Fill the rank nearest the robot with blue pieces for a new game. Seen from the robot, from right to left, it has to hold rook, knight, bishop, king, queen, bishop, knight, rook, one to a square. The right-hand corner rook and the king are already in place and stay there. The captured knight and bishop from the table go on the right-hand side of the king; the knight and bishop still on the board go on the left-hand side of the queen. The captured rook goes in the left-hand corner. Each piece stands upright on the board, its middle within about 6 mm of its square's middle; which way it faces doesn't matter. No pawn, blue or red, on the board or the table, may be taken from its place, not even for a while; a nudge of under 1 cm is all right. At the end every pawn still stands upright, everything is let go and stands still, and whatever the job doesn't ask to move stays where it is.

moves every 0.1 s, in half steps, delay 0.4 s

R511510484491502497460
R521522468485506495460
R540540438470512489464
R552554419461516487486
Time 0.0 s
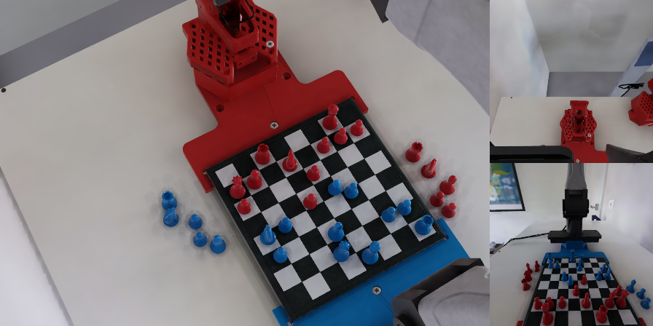C567 R500631352462566564586499551074

R564572403452522482506
R571586396447526479500
R579604388441530476500
R579610388438530475500
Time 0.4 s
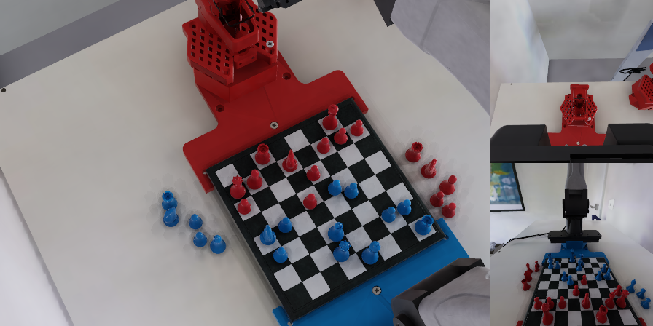C567 R504635344466575557587501550021

R576616393438530475500
R572618393439528477500
R560618406448524481500
R550614416456520484500
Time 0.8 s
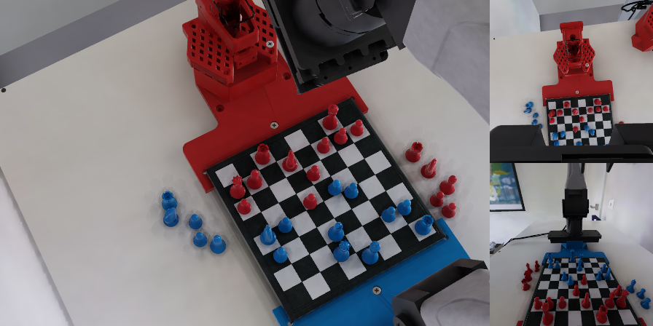C567 R515647326481592535592504540022

R534594439472512489500
R522576453481508493500
R515548469487506496500
R511530474489504498500
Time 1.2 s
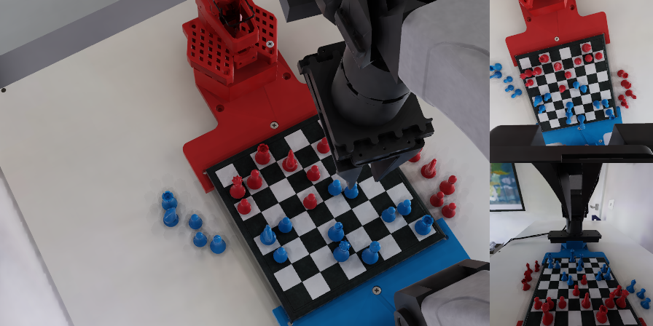C567 R527665312496600509596501527022

R509518480491504497500
R507516481491504497500
R507516481491504497500
R507514482491504497500
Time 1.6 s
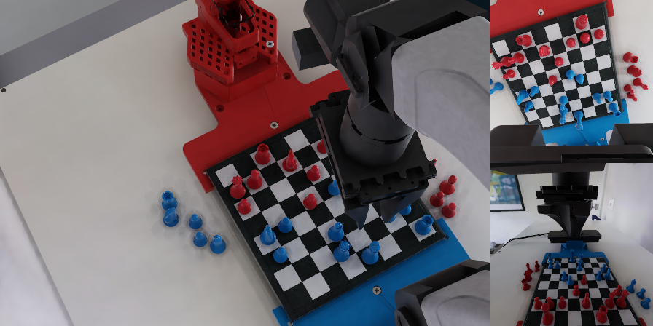C567 R529674307499600503597500524022

R505512485494504499500
R503506491
R501504494
hold
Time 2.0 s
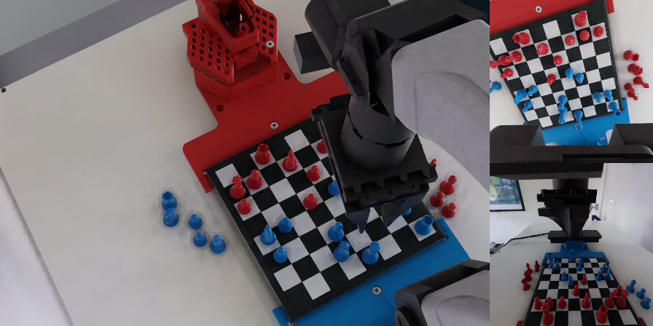C567 R530675306500600502597500524022

hold
R486512501
R474524503
R470548501
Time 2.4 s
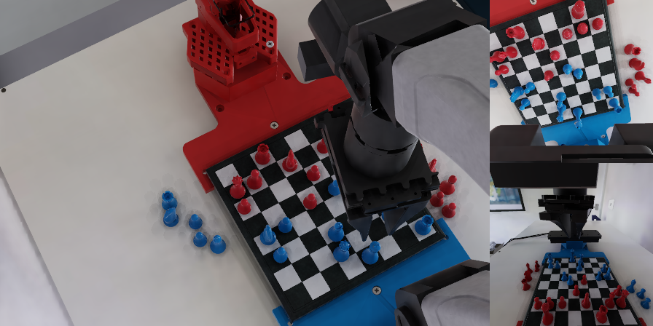C567 R530676304500600500598500522022

R469566497
R482562491493500497500
R492548487493500497500
R497524492
R497510494
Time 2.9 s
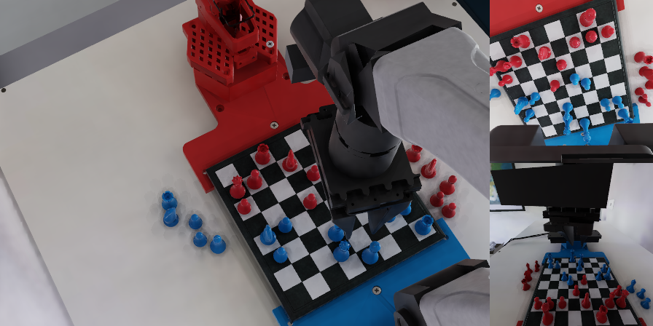C567 R527682307499600502598501521022

R496502499
R496502499
R496500499
R495500497
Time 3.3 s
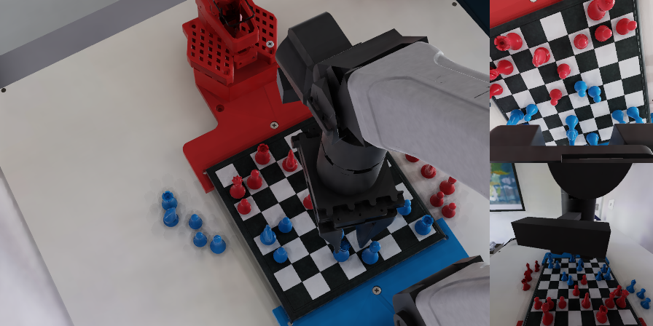C567 R526690305500600499598500520022

hold
hold
hold
hold
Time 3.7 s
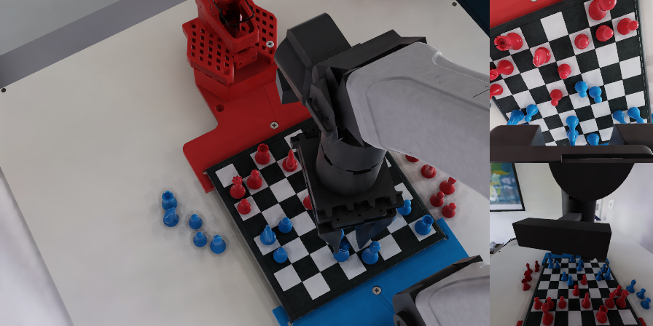C567 R525690305500600499598500520022

hold
R500500502500498500484
R500500502500500500484
R500500502500500500495
hold
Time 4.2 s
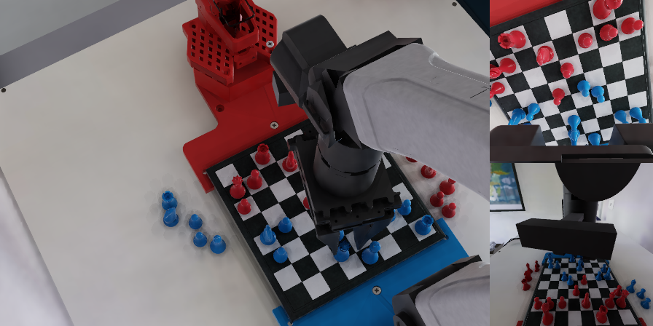C567 R525690305500600499598500521022

R497490507504500501500
R494478511507498503500
R497466509507494503500
R496456513507490503500
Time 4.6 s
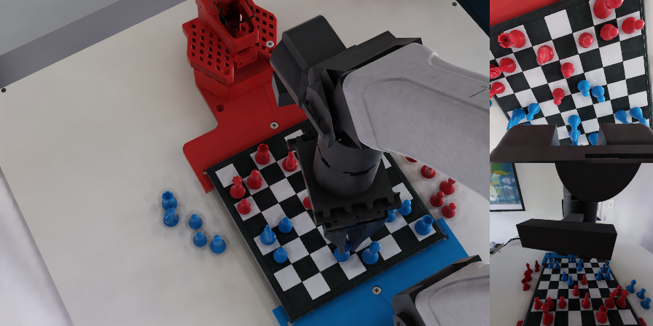C567 R525690305500600499598500521008

R501470508509462504500
R508488499511436504500
R509502496509436504500
R515512491506446501500
R513518492500468500500
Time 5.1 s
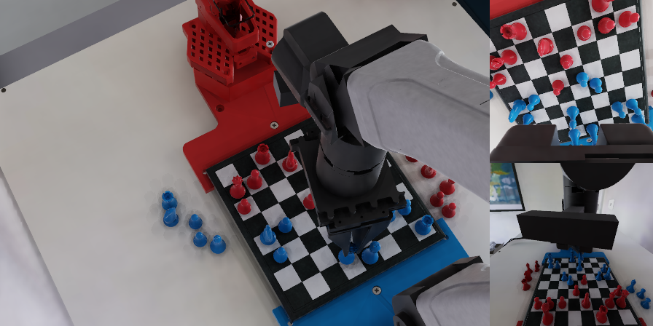C567 R526687304501600497597500524008

R511520492498482498500
R508514497498492498500
R505508495498496498500
R504504497
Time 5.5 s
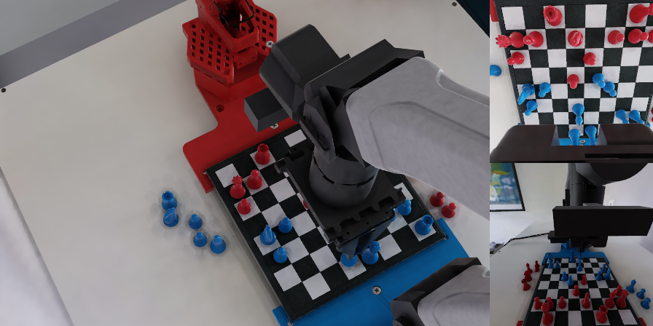C567 R526687302499600500587501549008

R504502497
R504502497
R504502497
hold
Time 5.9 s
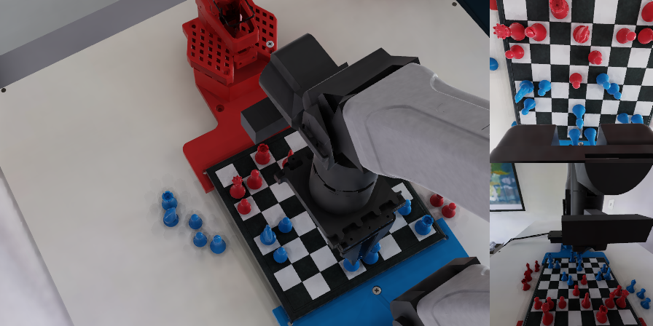C567 R527689302500600499585501553008

hold
hold
hold
R500500502502500500508
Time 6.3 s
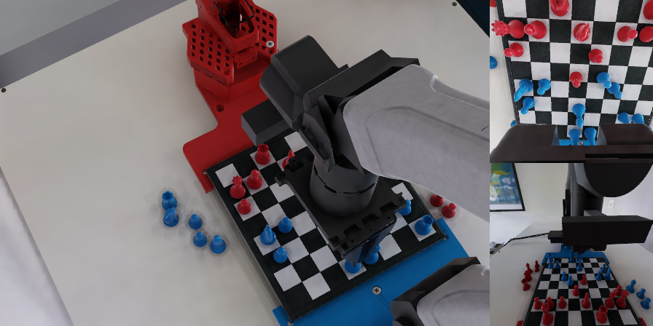C567 R527689302500600498585501553008

R500500502502500500508
R492482514507500503506
R484464523511500506500
R483448531507500505500
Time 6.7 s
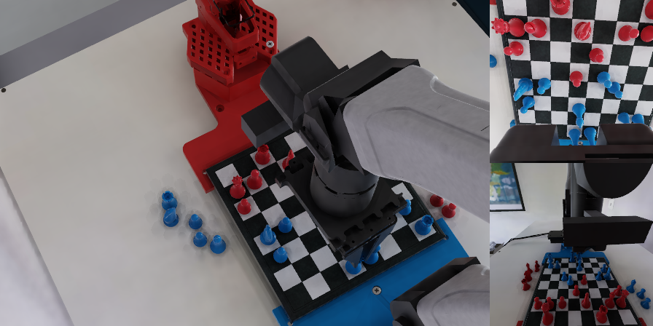C567 R527689301500600498584501554009

R484438537502500500500
R478454557504500501500
R474474572
R480496560504500501508
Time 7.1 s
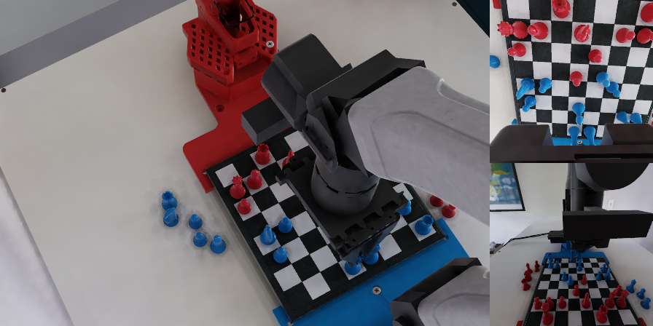C567 R527687302499600500584501554014

R485506550504500501508
R497514515498500498500
R503520495493502495500
R503514493495502497500
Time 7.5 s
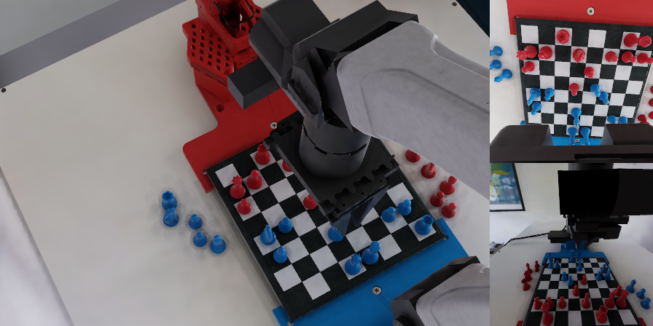C567 R524681309498600501584501555016

R504512491495502497500
R503506495495502497500
R502504498
R502504498
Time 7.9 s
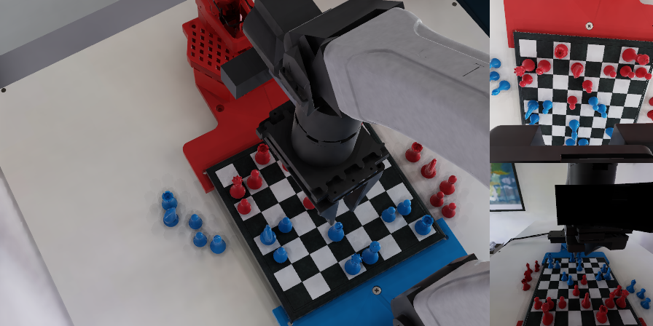C567 R523684311498600501583501555022

R502504498
hold
hold
hold
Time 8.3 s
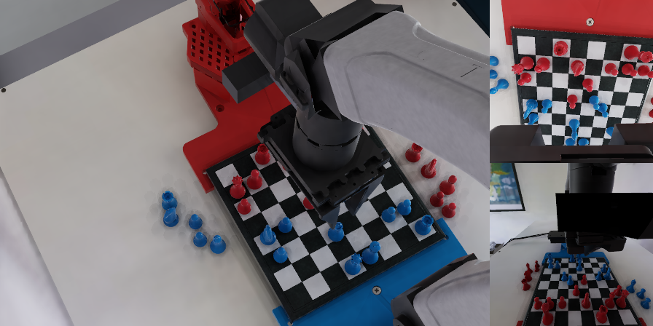C567 R523684311499600500583501555022

hold
hold
hold
R498510502
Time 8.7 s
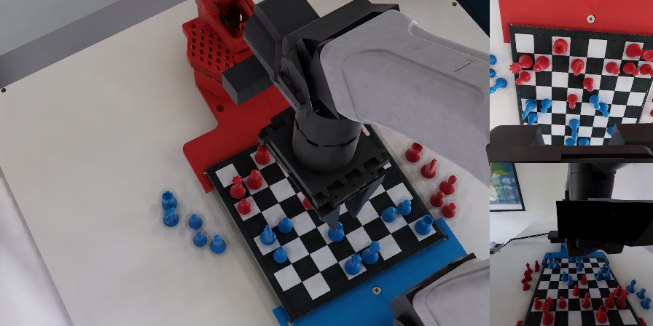C567 R523685310500600499583501555022

R498520502
R500528500
R505532493
R504526491
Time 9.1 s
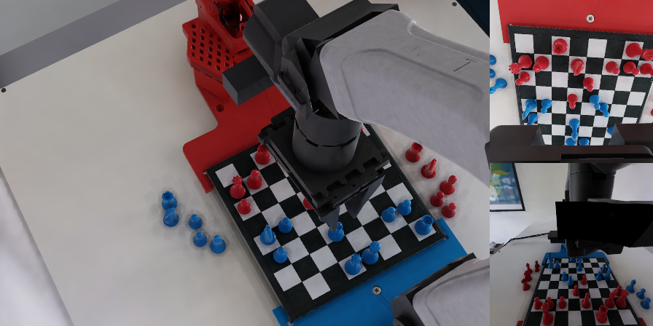C567 R523685310500600499584501555022

R504520491
R503512493
R503508493
R503506495
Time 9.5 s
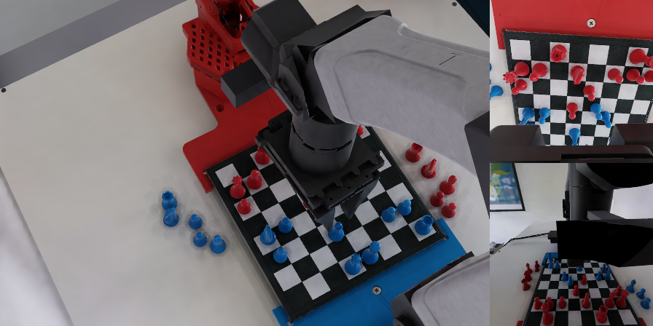C567 R523689311499600499584501555022

R503506495
R503506495
R503504495
R501504496
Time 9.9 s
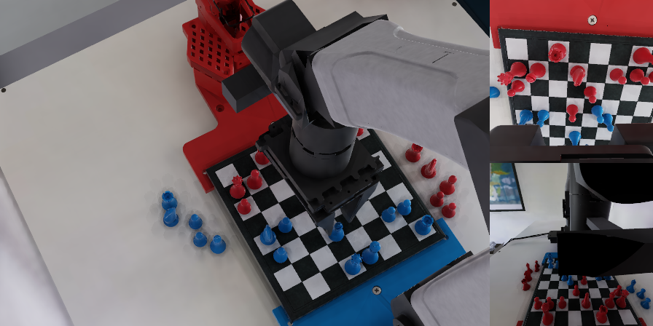C567 R523690311500600499584501554022

hold
hold
hold
hold
hold
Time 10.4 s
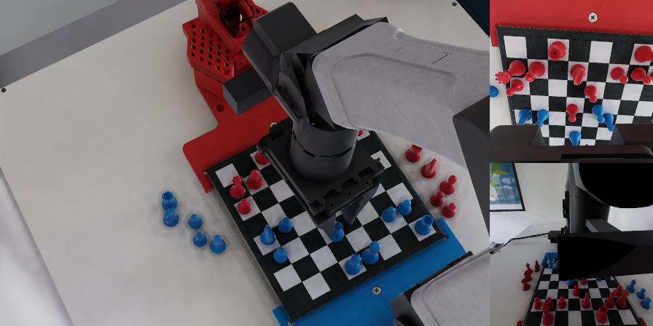C567 R523691311500600499584501554022

R500500500500500500478
R500500500500500500478
R500500500500500500492
R500500500500500500494
R492482512507500503494
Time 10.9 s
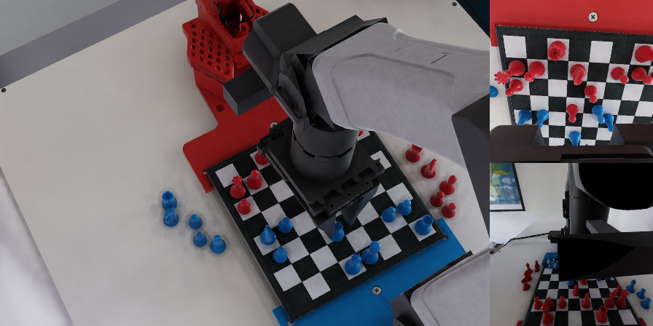C567 R523691311500600499584501554015

R486464523511500506494
R485448519511500506494
R485434519512500508494
R491456494509502504494
R494480469505502503494
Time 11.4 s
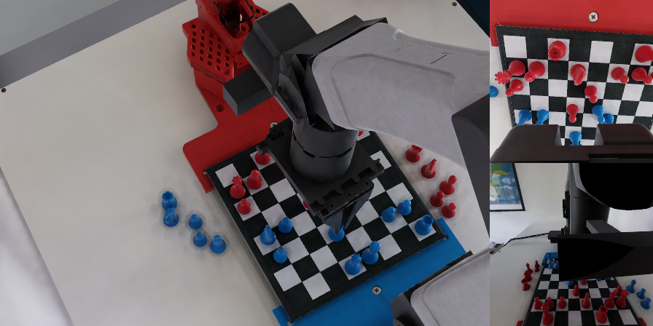C567 R523691310500600499584501555006

R493498450503502504494
R494510444503504504494
R496520456500504500494
R498528468497506496494
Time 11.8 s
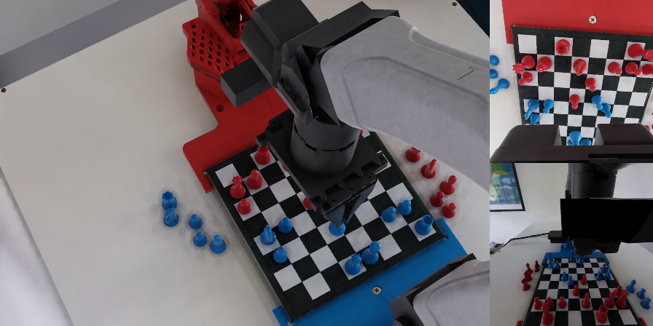C567 R522685310498600501583501555006

R499524486498506498494
R503518491498506498494
R502508498
hold
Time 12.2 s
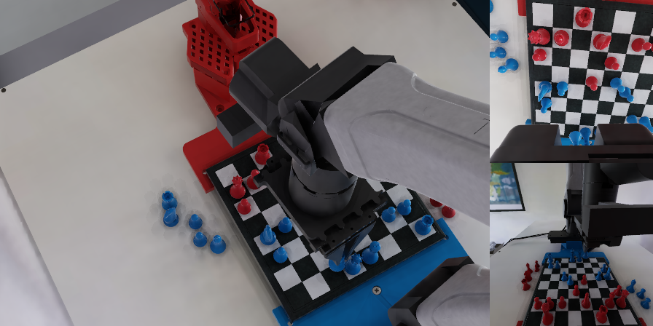C567 R522687301499600500583501556006

hold
hold
R500500500500500500514
R500500500500500500508
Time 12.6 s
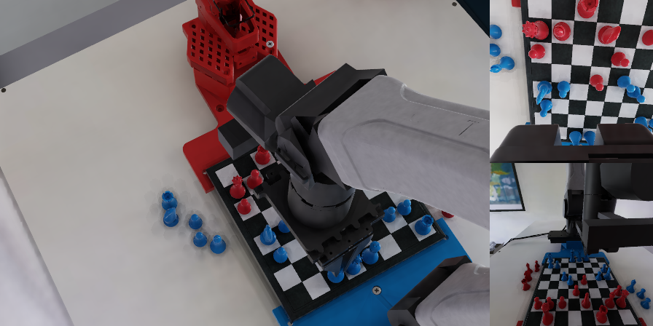C567 R522690299500600499584501555006

R494486509503500504507
R487472517507500507494
R475454521505502503505
R464436527505504503500
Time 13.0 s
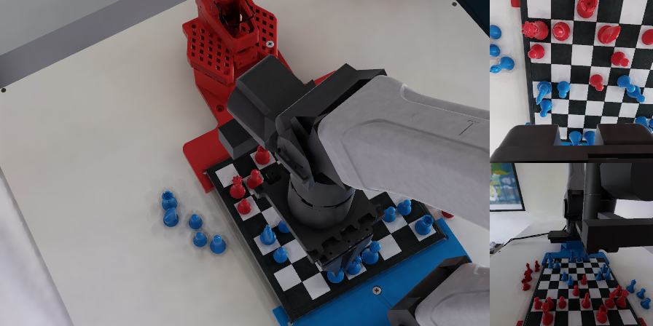C567 R522690299500600499584501555013

R434446549507508507500
R413466560507510507500
R411482559505510505507
R412486555505512505507
